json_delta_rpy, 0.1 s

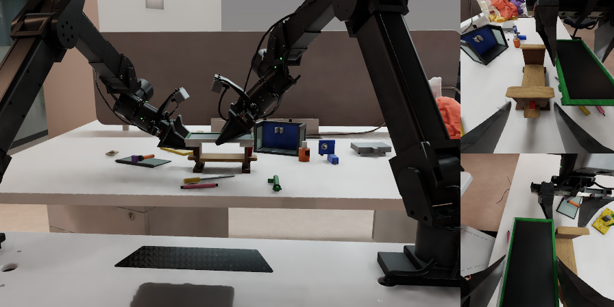R 393 1 95, -3 71 -70, 100 4 0, 76. L 467 81 64, 3 -87 -50, -100 -3 -1, 70. Camera -474 -85 264, 97 8 -23, 8 -100 0

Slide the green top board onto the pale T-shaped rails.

{"right": {"grip": 0.40}, "left": {"position": {"x": -0.2, "y": -1.9, "z": -0.9}}}
